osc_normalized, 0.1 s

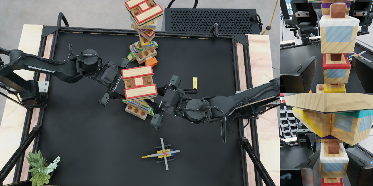R -15 -21 239, 39 91 -14, 92 -39 0, 31. L 5 27 193, -39 -91 -14, -92 39 0, 56. Camera -223 -13 959, 28 2 -96, 5 -100 0

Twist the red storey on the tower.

[0.000, 0.000, 0.000, 0.000, 0.000, 0.000, 1.00, -0.001, 0.003, 0.000, 0.006, -0.009, 0.000, -0.35]
